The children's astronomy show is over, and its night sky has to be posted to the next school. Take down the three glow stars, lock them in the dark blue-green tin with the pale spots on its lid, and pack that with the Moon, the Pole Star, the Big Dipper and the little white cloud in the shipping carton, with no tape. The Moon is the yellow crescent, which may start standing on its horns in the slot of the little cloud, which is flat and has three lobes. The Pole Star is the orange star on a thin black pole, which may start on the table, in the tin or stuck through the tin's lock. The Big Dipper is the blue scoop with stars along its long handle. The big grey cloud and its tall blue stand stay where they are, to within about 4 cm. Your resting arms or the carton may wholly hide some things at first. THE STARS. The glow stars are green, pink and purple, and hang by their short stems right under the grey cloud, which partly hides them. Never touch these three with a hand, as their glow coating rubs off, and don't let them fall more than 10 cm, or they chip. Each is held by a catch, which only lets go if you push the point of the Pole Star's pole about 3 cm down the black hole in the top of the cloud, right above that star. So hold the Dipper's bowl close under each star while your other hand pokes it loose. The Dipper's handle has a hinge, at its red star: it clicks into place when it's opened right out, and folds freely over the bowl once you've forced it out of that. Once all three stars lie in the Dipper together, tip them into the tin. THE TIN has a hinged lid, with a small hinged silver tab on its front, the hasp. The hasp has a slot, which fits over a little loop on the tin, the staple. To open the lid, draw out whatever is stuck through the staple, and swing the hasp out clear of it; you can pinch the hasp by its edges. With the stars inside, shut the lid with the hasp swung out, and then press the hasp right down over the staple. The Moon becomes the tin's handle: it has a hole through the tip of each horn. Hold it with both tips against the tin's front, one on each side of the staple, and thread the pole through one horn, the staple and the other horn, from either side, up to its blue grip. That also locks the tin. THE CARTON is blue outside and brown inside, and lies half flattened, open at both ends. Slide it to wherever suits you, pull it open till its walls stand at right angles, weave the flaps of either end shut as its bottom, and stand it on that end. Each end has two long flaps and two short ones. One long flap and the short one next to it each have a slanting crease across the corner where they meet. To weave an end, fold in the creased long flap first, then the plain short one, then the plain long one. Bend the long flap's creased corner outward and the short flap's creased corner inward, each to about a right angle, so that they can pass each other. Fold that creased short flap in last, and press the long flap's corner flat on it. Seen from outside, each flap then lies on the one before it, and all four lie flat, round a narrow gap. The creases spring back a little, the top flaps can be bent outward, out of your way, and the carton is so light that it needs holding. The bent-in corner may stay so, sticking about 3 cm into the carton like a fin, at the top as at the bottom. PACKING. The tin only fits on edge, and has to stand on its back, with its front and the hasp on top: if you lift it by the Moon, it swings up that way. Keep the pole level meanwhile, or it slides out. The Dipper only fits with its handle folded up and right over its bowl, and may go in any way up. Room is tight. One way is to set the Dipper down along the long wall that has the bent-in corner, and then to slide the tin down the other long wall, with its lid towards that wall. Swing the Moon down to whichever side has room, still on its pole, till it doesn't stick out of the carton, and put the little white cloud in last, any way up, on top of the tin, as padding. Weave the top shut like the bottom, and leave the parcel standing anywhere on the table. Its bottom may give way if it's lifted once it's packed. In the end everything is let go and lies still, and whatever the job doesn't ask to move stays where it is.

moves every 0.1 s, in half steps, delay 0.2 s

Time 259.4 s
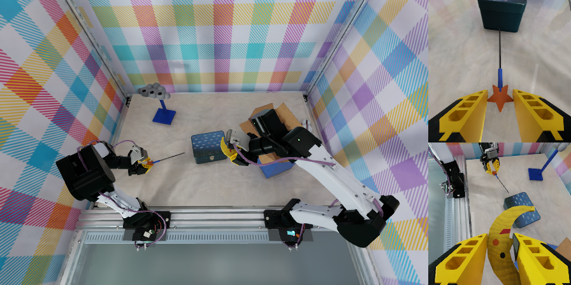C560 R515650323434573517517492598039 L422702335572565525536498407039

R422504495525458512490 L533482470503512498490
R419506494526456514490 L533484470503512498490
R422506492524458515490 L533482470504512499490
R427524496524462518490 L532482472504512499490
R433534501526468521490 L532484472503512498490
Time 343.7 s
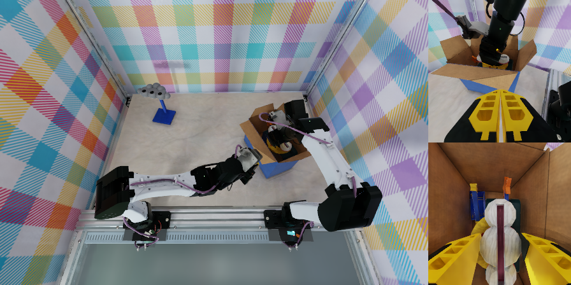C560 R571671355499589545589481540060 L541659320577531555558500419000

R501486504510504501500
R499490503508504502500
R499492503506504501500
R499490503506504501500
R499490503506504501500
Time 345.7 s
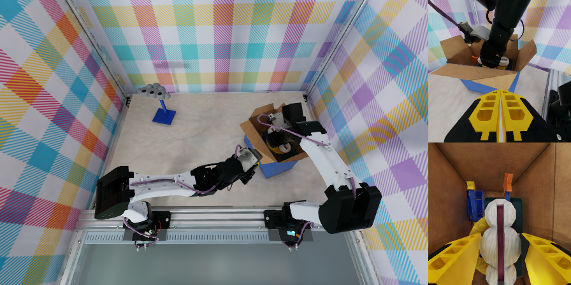C560 R571673355500588547590479538060 L541659320577531555558500419000

R498496501
R498496501
R498496501
R500496500
R500496500
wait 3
R501498502498500501514
R501498502498500501513
R500498500498500501508
hold
R502504499
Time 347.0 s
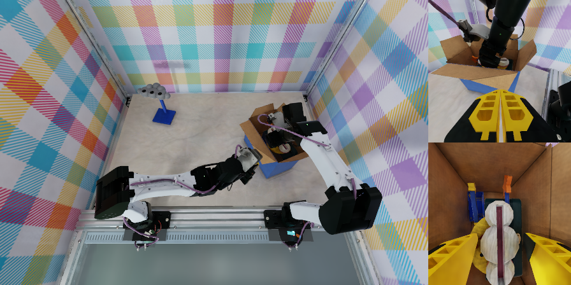C560 R571672355500588548590479538072 L541659320577531555558500419000

R501504497
R501504497
R499506496
R499508496
R499506498
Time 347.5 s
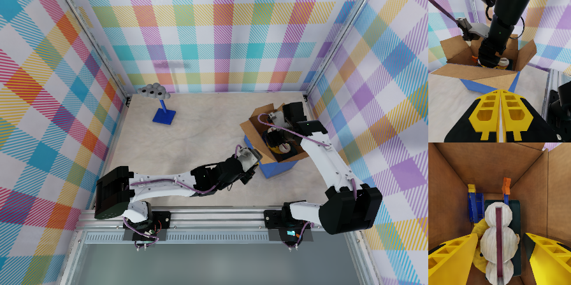C560 R571672355500588548590479538072 L541659320577531555558500419000

R499506498
R500506500
R500506500
R498504501
R498504501
hold
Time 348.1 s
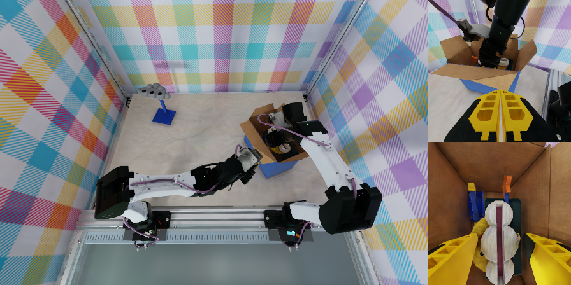C560 R571672355500588547590479538072 L541659320577531555558500419000

hold
R499484491497498499500
R499468484493498500500
R494440484496496508500
R488426486497494514500
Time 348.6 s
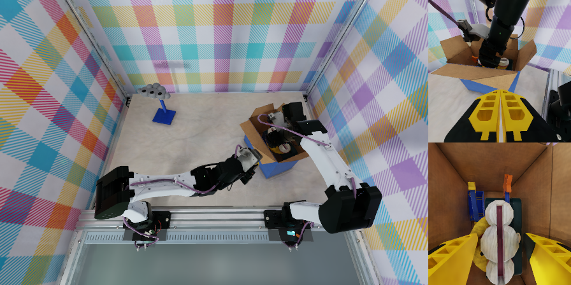C560 R571671354500589546590479538072 L541659320577531555558500419000

R483412485500492529500
R484404484502492539500
R486400483506488544500
R481398482507482543500
R507444486500484536500
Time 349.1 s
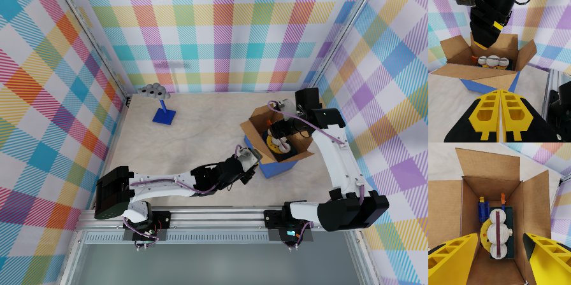C560 R570650355486584552592492538072 L541659320577531555558500419000

R535486491492486527500
R555520492486490522500
R536522493488488515500
R526512492494488513500
R522502493498488511500
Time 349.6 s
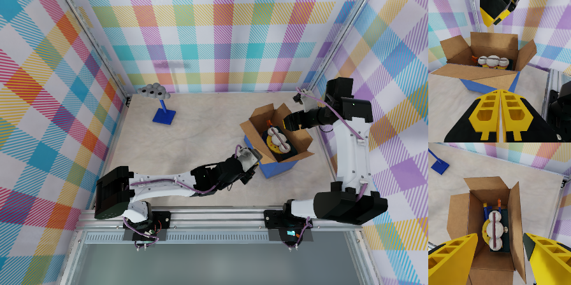C560 R579644355474582551593507537072 L541659320577531555558500419000

R524500496498490511500
R523504499498494511500
R514506496497492509500
R508504494498492508500
R507500496500492507500
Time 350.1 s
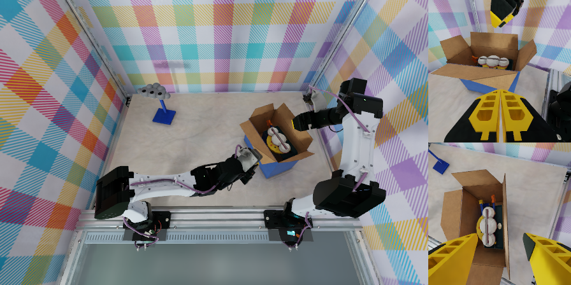C560 R587646355469582547592514536072 L541659320577531555558500419000

R507500496500494507500
R508500497500494507500
R508502497498496508500
R502502496500496507500
R497500495500494507500
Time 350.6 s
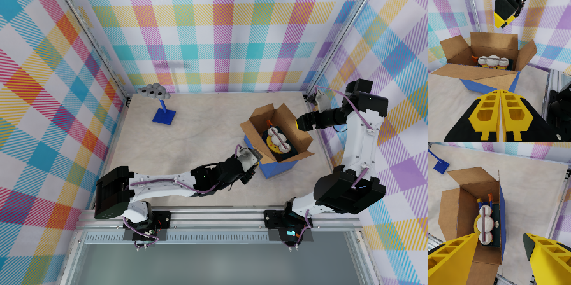C560 R590646355468582547592515536072 L541659320577531555558500419000

R492498496502494506500
R491498497502494506500
R492500496501494504500
R492500496501494504500
R493500497501496504500
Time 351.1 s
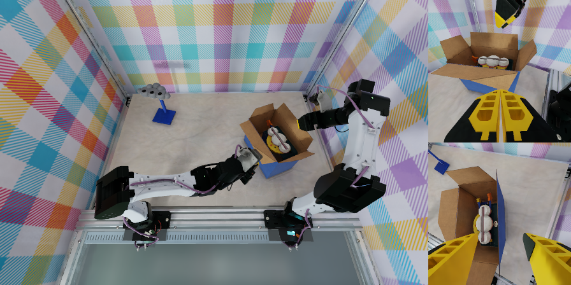C560 R591647355467582546592516537072 L541659320577531555558500419000

R496500498
hold
hold
hold
hold
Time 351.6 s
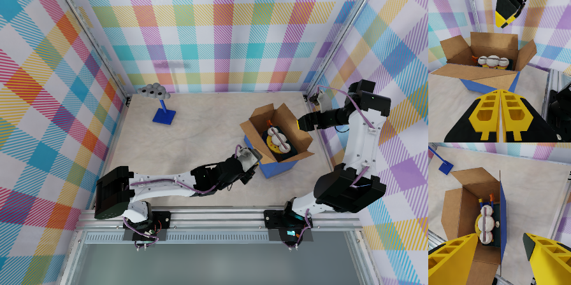C560 R590646355464581546591518539072 L541659320577531555558500419000

R497512514502504496460
R496522527506506491460
R491534533506506491480
R488536532506506491500
R495518525508508490500
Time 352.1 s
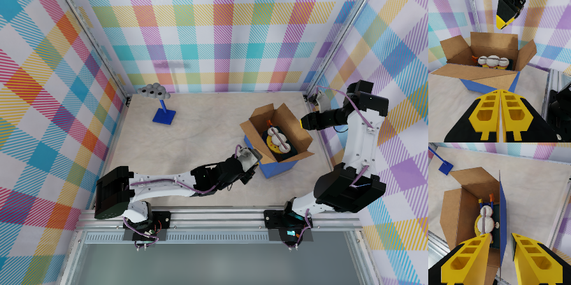C560 R589649356464581546590519539032 L541659320577531555558500419000

R501512523509508489500
R500512522509508489500
R498514518508506490500
R497512514506506491500
R499508513506506491500
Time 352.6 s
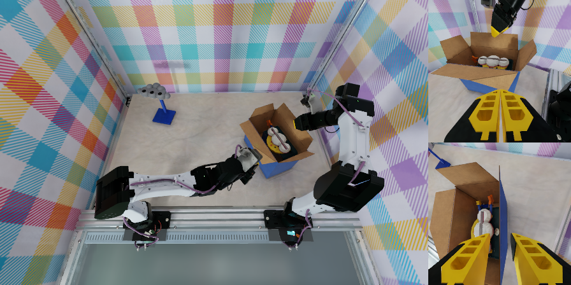C560 R587655360463581545590519539032 L541659320577531555558500419000

R499510510506506491500
R498512508504506492500
R497514507503506491500
R500506507503506491500
R502502506506506491500
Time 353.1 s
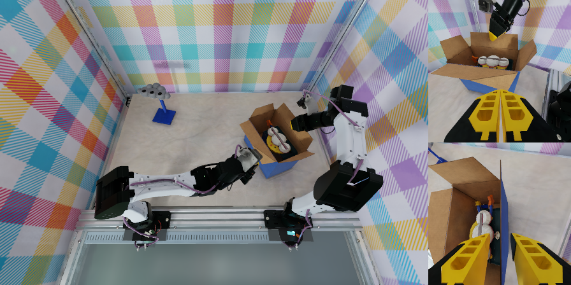C560 R585658361463581545590519539032 L541659320577531555558500419000

R506498506506506491500
R506498506506506491500
R505496504506506491500
R505498504506506491500
R504496502504504492500
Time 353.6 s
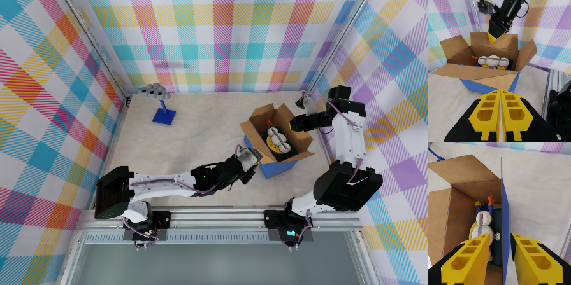C560 R585659362463582545590519539032 L541659320577531555558500419000

R504494502504504495500
R504496502
hold
hold
hold
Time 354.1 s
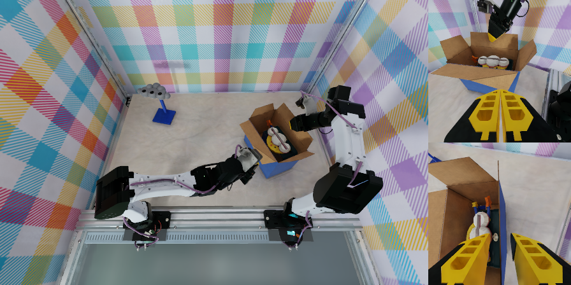C560 R585658362468582548592515537032 L541659320577531555558500419000

R499502498500498500467
R499500498500498500467
R499500498500498500488
hold
hold
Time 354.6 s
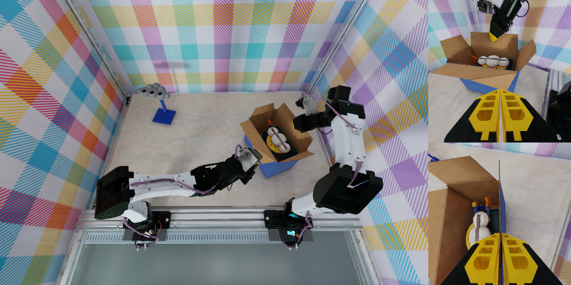C560 R585658362468582548592515537002 L541659320577531555558500419000

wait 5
L517510500
L534520504501500497500
L548534504
L562544502501502497500
L556530508503504493500
L548508514507502488500
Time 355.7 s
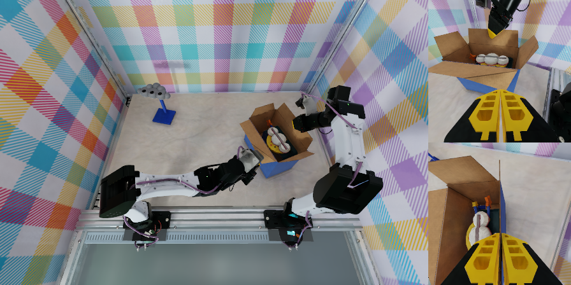C560 R585658362468582548592515537002 L544666320577534555558501418000

L541492521508502483500
L540488524509502482500
L541488525513502477500
L540486534517500474500
L536492536518500473500
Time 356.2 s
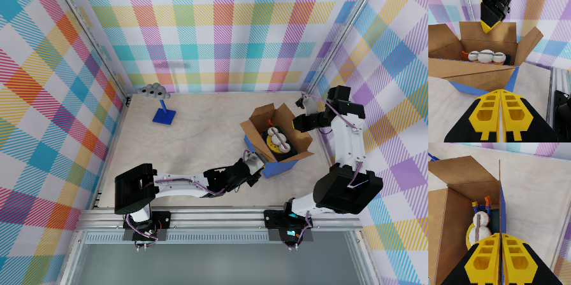C560 R585658362468582548592515537003 L549669321578530554557500418000

L532500536519500475500
L522510526513500484500
L514518517506502494500
L482510498503510501500
L453506484501516502500
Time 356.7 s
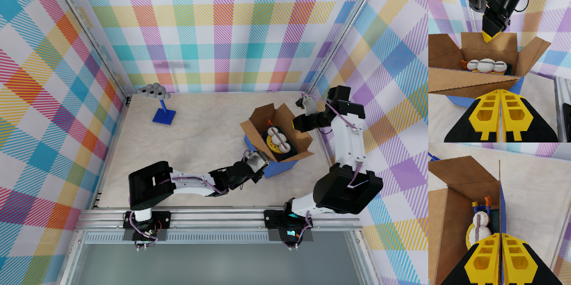C560 R585658362468582548592514538003 L554669326581516556557500418000

L437500477501518504500
L431476494504526495500
L433464511507532488500
L452482515506526491500
L467498527506524494500
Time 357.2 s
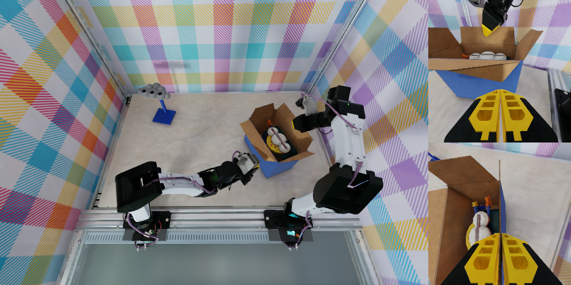C560 R585658362468582548592514538003 L543671324585519548549500413000

L478504536506524494500
L473510549508524494500
L479518569506516498500
L496530570501512502500
L513530549501512504500
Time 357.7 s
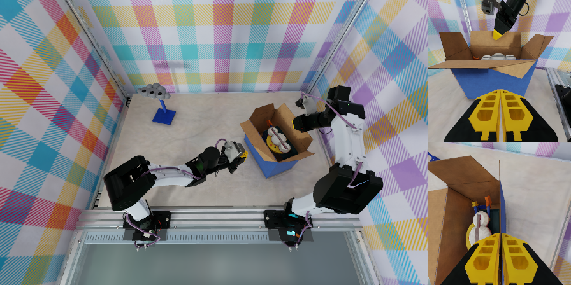C560 R585658362468582548592514538003 L534670335590515541542499409000

L537504545501508502500
L553488546503504501500
L546480536
L530484523497500507500
L515488512496500508500
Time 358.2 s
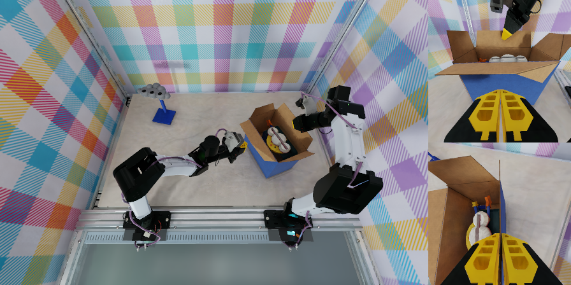C560 R585658362468582548592514538003 L537670345591514539539500408000

L513480508496500508500
L514464510499500506500
L516450509
L519444511501500504500
L521444513
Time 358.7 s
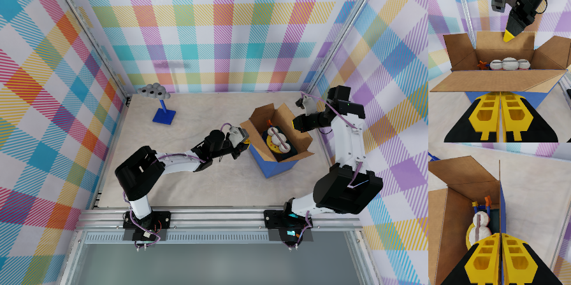C560 R585658362468582548592514538003 L540668348590518538539498408000

L524450515498500508500
L529460514498498511500
L536470517497498514500
L540482517496500515500
L544504519495498521500
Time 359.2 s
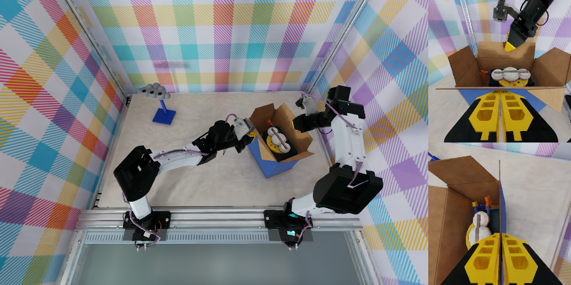C560 R585658362468582548592514538003 L543659350590521538539498408000

L546530522491498526500
L546552522488498532500
L542560520486498536500
L537568519485496539500
L533576517485496539500
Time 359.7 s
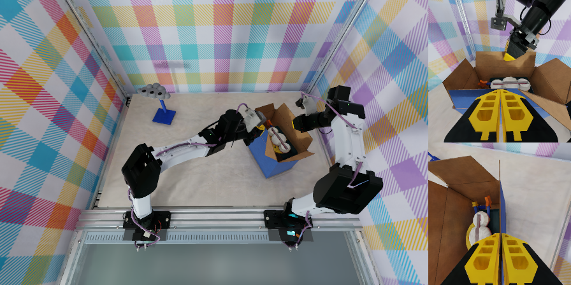C560 R585658362468582548592514538003 L551652353589528536538499407000

L526584514487496538500
L521590513487498538500
L517594510487498538500
L514596510487498535500
L510584508490496528500
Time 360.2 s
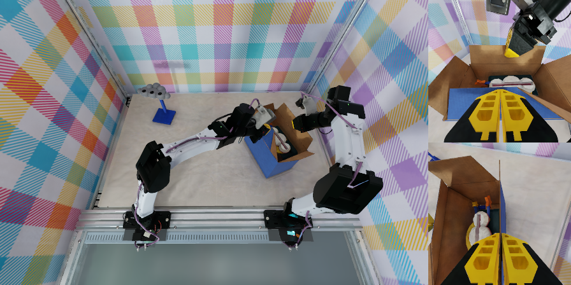C560 R585658362468582548592514538003 L557656355584542534538499408000

L504572507493496522500
L502564503493496519500
L502558503496498515500
L507552503497500514500
L512548499498504511500
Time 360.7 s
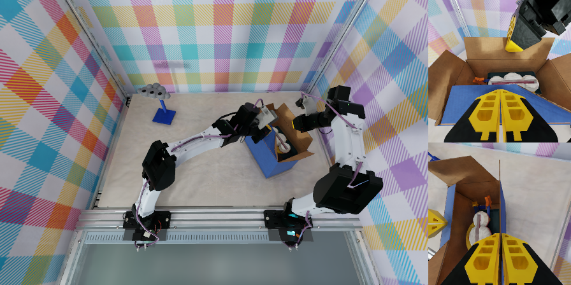C560 R585658362468582548592515538003 L559659356581548533538499408000

L483516504503510498500
L454484507508518487500
L424462515512522478500
L405426530515522468500
L418416550519516463500
